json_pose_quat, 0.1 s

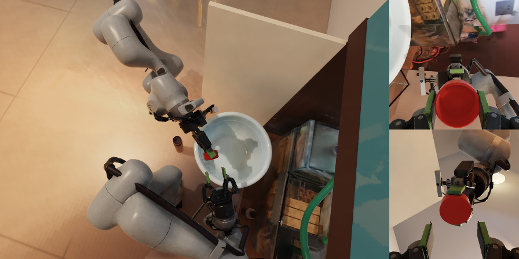R 217 -239 532, -19 94 30, -97 -22 7, 59. L 205 -174 553, 52 -80 -30, 13 -28 95, 54. Camera 137 -314 1310, 1 30 -95, 100 -5 0
{"right": {"position": [0.217, -0.239, 0.532], "rotation": [0.487, -0.444, 0.394, 0.641], "gripper": 0.059}, "left": {"position": [0.205, -0.174, 0.553], "rotation": [0.561, 0.779, 0.214, 0.180], "gripper": 0.054}}

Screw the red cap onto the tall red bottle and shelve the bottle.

{"right": {"position": [0.215, -0.236, 0.534], "rotation": [0.490, -0.442, 0.395, 0.639], "gripper": 0.088}, "left": {"position": [0.206, -0.183, 0.553], "rotation": [0.562, 0.779, 0.215, 0.179], "gripper": 0.013}}
